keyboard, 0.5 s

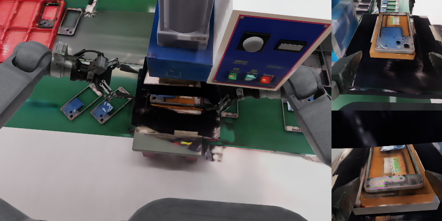R 102 707 383, -93 37 7, 8 0 100, 87. L -96 674 403, 93 37 -5, -6 1 -100, 88. Camera 878, 0 91 42, 100 0 0

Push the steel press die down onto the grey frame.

R> d34 r5 s7 e1 L> r33 x23
